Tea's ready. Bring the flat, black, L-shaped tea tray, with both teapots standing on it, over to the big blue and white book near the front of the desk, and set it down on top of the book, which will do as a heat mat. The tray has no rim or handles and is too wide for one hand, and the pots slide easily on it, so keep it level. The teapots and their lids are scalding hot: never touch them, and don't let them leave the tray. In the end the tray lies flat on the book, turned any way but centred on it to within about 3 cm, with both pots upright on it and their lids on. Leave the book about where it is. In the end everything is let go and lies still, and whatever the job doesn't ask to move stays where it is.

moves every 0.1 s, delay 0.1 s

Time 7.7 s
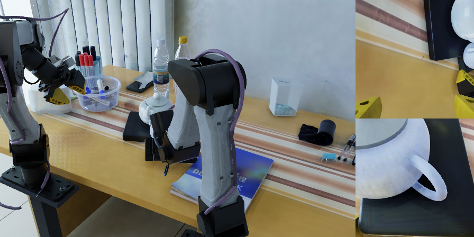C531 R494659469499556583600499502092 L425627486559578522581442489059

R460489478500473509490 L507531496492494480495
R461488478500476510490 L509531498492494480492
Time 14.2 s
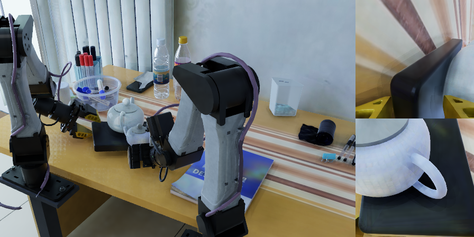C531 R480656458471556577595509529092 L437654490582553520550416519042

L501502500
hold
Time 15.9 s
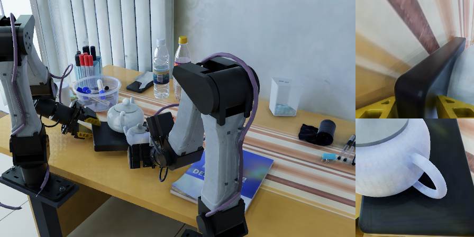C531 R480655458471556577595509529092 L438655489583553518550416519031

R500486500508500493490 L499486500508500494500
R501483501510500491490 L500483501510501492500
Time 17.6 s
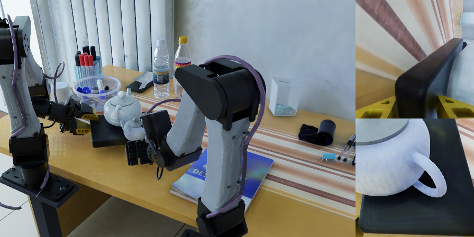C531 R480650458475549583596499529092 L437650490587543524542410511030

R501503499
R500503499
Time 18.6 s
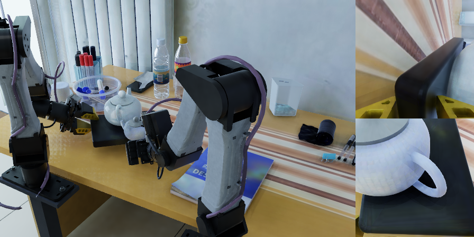C531 R480649458475549584596498530092 L438649490587542524541409510031

R519505495 L518499503505499502500
R522506493 L521499502505498502500
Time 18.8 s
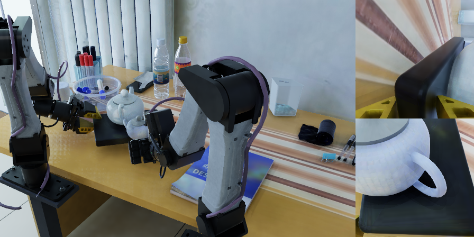C531 R483648458476549584596497529092 L440649490588542523541409509031

R528507492 L528498503506497502500
R532506492 L532495505507496501500
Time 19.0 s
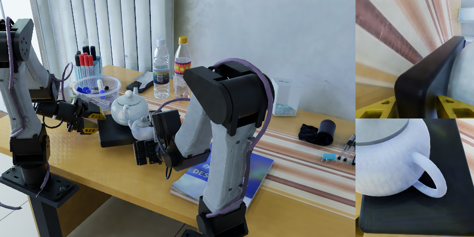C531 R487649457475549584596498529092 L444649489588542523542409509031

R538506491 L539493504507495500500
R541505490499497500490 L543491505507494499500
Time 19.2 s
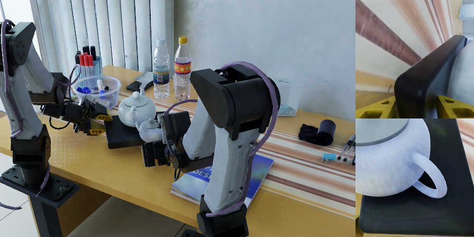C531 R492650456475550583596498529092 L450649488587543522543410508031

R543504489499497501490 L545489504507493498500
R542503488499497501490 L546487503506491496500
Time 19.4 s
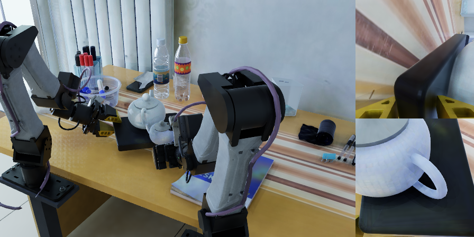C531 R500650455475551583595498530092 L457650486587544521544410507031

R541503486499496502490 L545486502506490495500
R539503484498496502490 L545487500505490494500
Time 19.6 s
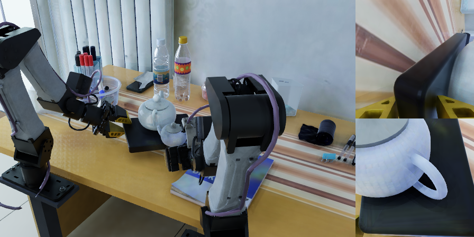C531 R508651453475551583595498530092 L465649484587545521545411506031

R537504481498496503490 L543488497503490494500
R535504478497496504490 L542488495502490494500
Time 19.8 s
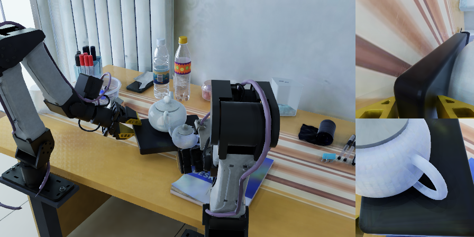C531 R516651450475551582595498530092 L473649482587545522545411506031

R532504475498496506490 L542487492502490493500
R531503473498496507490 L543485492503490493500
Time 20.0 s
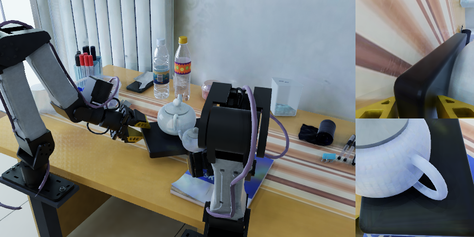C531 R523651447474552582595499531092 L479650478586546522545411507031

R528500472499496508490 L542483490503490492500
R526498471500496509490 L541482488503490492500
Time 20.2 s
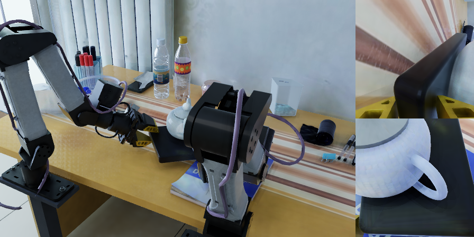C531 R529652442474552581595500531092 L486651473586547521546412507031

R521493473501496509490 L537481488503489491500
R518490474503496509490 L535480488503489491500
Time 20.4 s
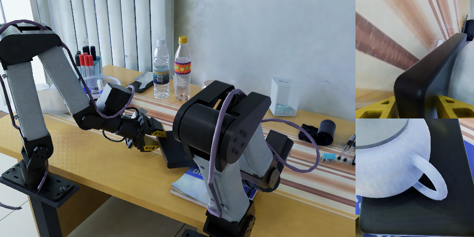C531 R535653437474552581595501530092 L492651468585547521547412507031

R514489476503495510490 L530481488502489491500
R511490476503496510490 L526483487500489491500
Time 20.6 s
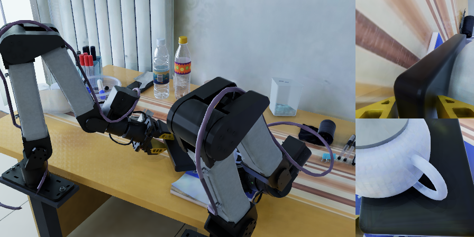C531 R540652433474552581595500530092 L497650464586547523547412506031

R507490479504496510490 L522486488499490492500
R504491480505497510490 L519488488499490492500
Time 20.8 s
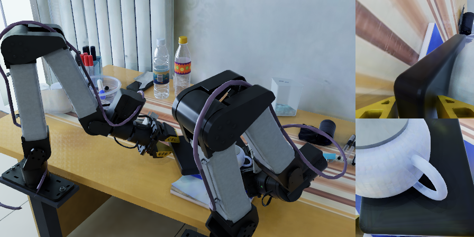C531 R544652429474552581595500531092 L500650460585546524546412506031

R502492484505497510490 L517490491499490492500
R502492487507498510490 L515492494499491492500
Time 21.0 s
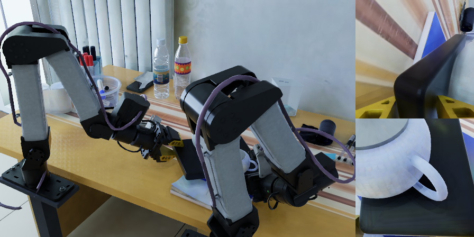C531 R546653425474554580595501531092 L503651456585547524547412507031

R500493491507498509490 L513494498499491492500
R499494494508499509490 L511496500499491492500
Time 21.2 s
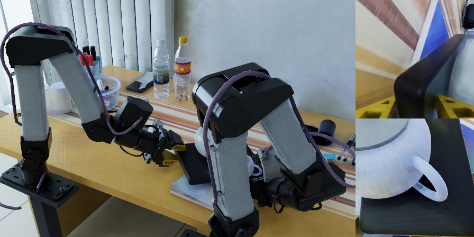C531 R548654422473555579595501532092 L504652453585547523547412508031

R497495498507499509490 L508499503499492493500
R496496501508499509490 L506500507499492494500
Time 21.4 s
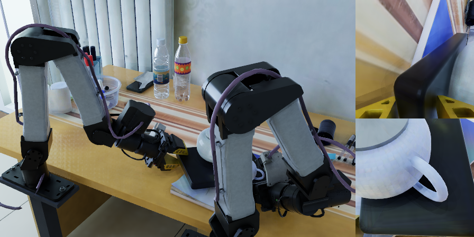C531 R549655420473556578595501532092 L505654450585548522547412509031

R495495504507500508490 L504501509499492496500
R494498504506500508490 L501504510499492498500
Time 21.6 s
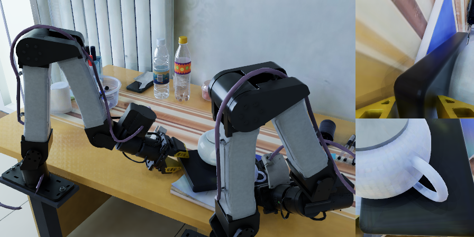C531 R550656420473556578594500533092 L506655449585548522547412510031

R493501503504500508490 L498508509499493500500
R494503502503500507490 L496513508498493502500
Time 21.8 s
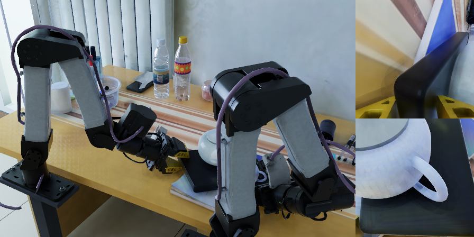C531 R551656420473556578594499533092 L507655449585547522546412510031

R495505501502500506490 L494515507498494503500
R495506500501500506490 L492518507497494505500
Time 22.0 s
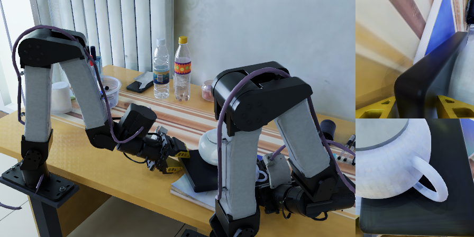C531 R551656420473556578594499533092 L507655450586547522546412510031

R494506500501500506490 L491518507497494505500
R494506500501500506490 L492518507498494505500
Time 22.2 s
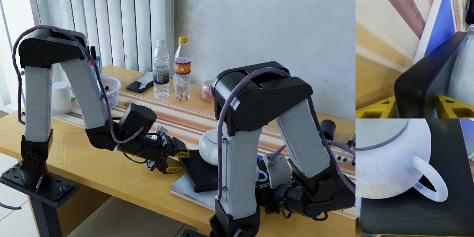C531 R551656420473556578594499533092 L507655450586547522546412510031

R494506500501500506490 L491518507498493505500
R494506500501500506490 L491518507497493505500
R494506500501500506490 L491518507497493505500
R494506500501500506490 L491518507497493505500
R494506500501500506490 L491518507497494505500
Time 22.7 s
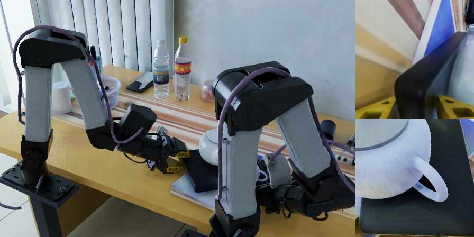C531 R551656420473556578594499533092 L507655450586546522545411510031

R493506500501500506490 L491518506497494505500
R493506500501500506490 L491518506497494505500
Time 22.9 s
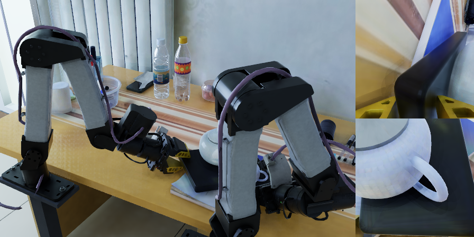C531 R552656420473556578594499533092 L507655450586546522545411510031

R493506499501500506490 L490518506497494506500
R492506499501500506490 L490518506497494506500
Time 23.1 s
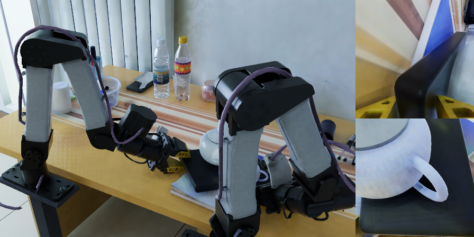C531 R552656420473556579594499533092 L507655450586546522545411510031

R492506499500500506490 L490518506497494506500
R492506499500500506490 L490518506497494506500
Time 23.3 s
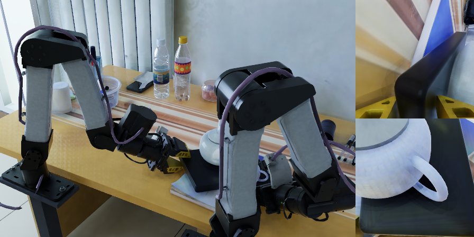C531 R552656420473555579594499533092 L507655450586546522545411510030

R500500500500500500490 L500500500500500500500
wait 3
L497505501500499502514
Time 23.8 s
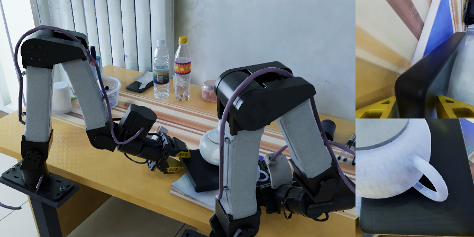C531 R552656420473555579594499533092 L507655450586546522545411510030

L495509500500499504510
L487509498499499505506
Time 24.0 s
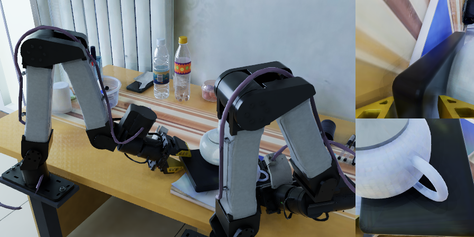C531 R552656420473555579594498534092 L508654450587544522544410509037

R497501500 L477512496499499506500
R498501500 L469511494499499506500
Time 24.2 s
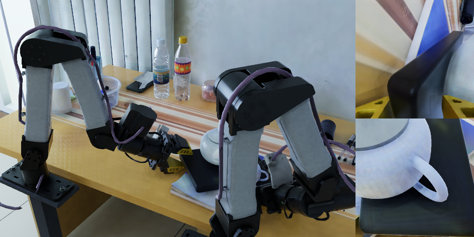C531 R552656420474555579594497534092 L508653450587544522543410508040

R498501500 L463509494498498505500
R498500500 L467503497498496504500
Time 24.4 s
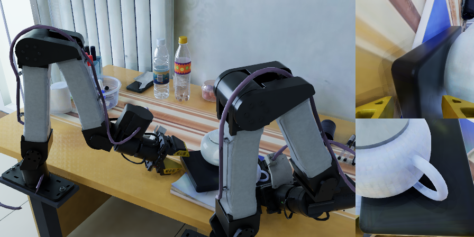C531 R552656420474556578594499533092 L505654447587545520544411507040

R498500500 L472496498498495503500
R497501500 L478492500498495501500
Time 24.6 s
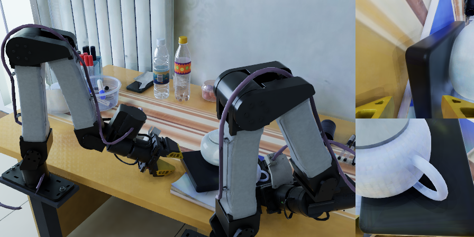C531 R552656420474556578594499533092 L500654445587547518546412506040

R496501500501499502490 L483487503498494499500
R495500495501499503514 L487486506498492497500
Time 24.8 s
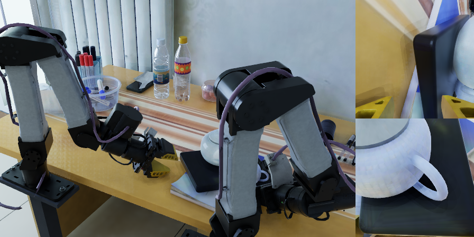C531 R552656420474556578594499533092 L497653444586549517549413506040

R495499490500499505500 L490487506498492496500
R498496480498500505500 L491490508498492496500
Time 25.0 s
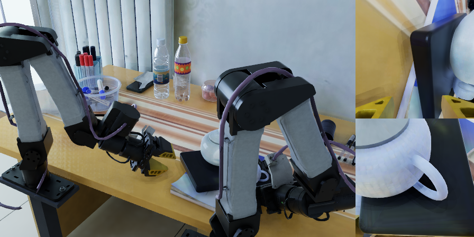C531 R553656420474556579594495534093 L496651443586549516548413505040

R494493472494503512500 L492492510498491496500
R486488470491504518500 L494492511499491496500
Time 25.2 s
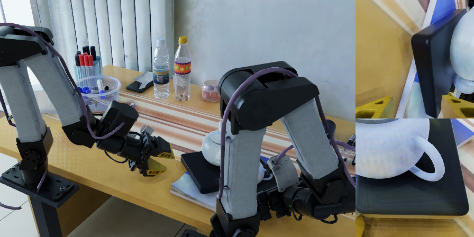C531 R560656417482558579592481535095 L495651442586549516549413505040

R470483472490504527500 L496491511499491495500
R461482480492504531500 L497490511498491495500
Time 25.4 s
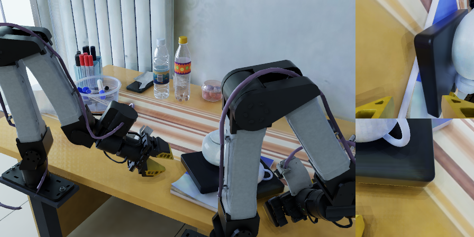C531 R567655413489563577590473535095 L495651442585550516550413505040

R460480487494505531500 L497490512498491495500
R455484494497506532500 L497490512498491495500
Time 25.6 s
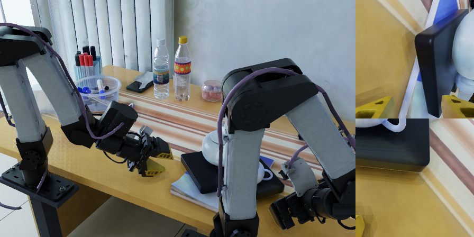C531 R569653409490566574589473537095 L495651442585550516549413505040

R453488498498506534500 L498491510499492495500
R452491500500507535500 L500494507499494496500
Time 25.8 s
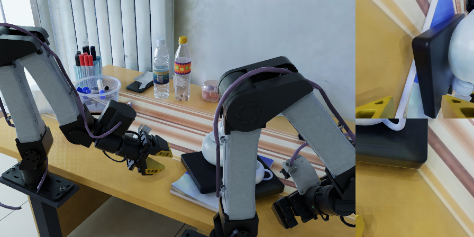C531 R569652408490568573588472538095 L494650443586548519548413507040

R454492501500508534500 L501496505500497497500
R455492501501508534500 L502495503500498497500
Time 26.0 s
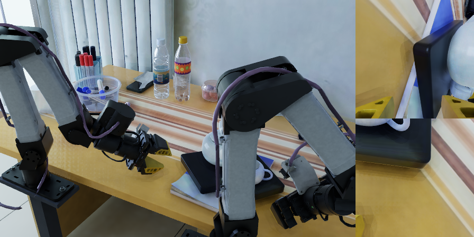C531 R569652408489569572588473538095 L494650444585548521547412509040

R456492501501508533500 L502497501
R458492502501508532500
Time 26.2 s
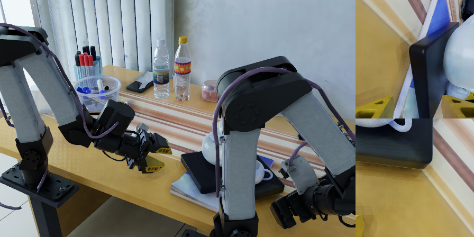C531 R568651408488568572589475538095 L494649445586546522545411510040

R460492502501507530500
R464492502501506527500
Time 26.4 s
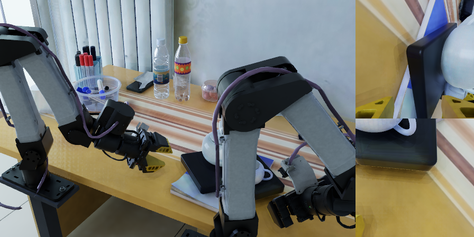C531 R566651407486568572591480537095 L494649445586545522544411510040

R469492502501505523500 L500502499
R475493501500503519500 L499502499
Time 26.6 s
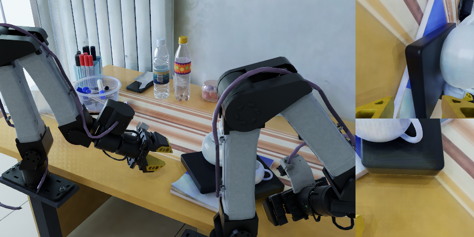C531 R563651408483566573593486534095 L495648445586545522544411510040

R479495501500502515500 L499502499
R484496500500500511500 L499502499
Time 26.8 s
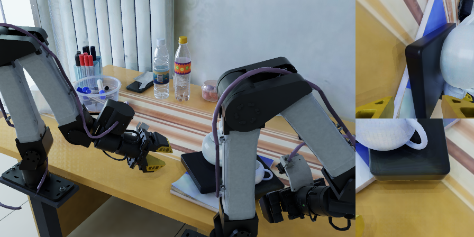C531 R561650408480565574594492532095 L494648445586545522544411510040

R487497500500499508500 L499502499
R490498500499499505500 L500502499
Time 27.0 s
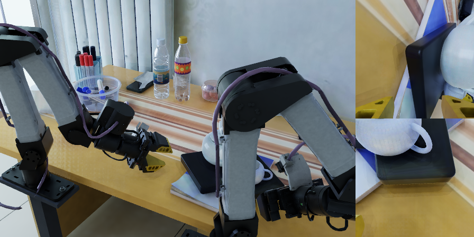C531 R559649408478564574595496531095 L494648445586545522544411510040

R494499500
R498499499
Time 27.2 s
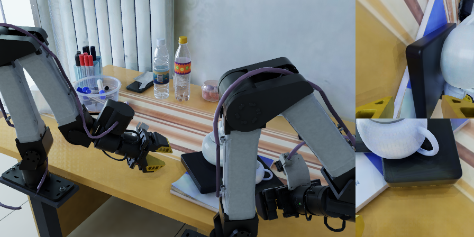C531 R558649408476563574595500531095 L494649445586545522544411510040

hold
hold
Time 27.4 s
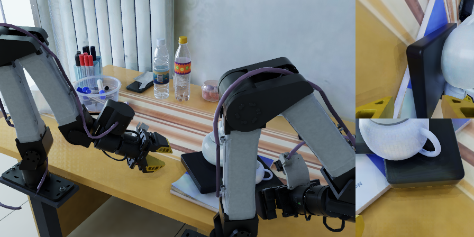C531 R557649408475563574595501531095 L494649445586545522544411510040

hold
hold
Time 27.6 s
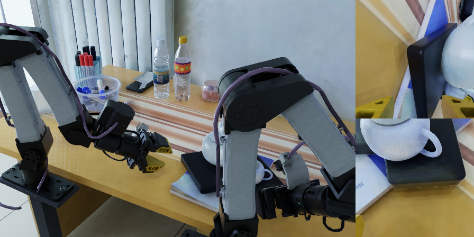C531 R557649408475563574595501531095 L494649445586546522544411510040

hold
hold
hold
